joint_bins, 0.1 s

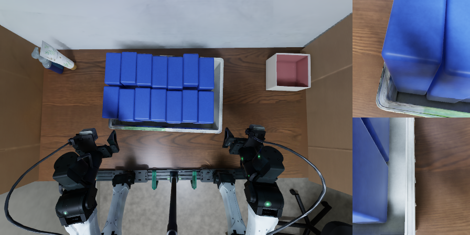R joints -5 52 64 -55 -5 2, 264 -263 290, 72 1 -70, -7 -99 -8, 92. L joints 7 51 65 -56 2 2, 255 281 299, 73 8 -68, 10 -99 -1, 93. Camera 289 -12 867, 6 0 -100, -1 -100 0

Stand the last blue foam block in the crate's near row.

128 128 128 128 129 128 255 128 128 128 128 128 128 255
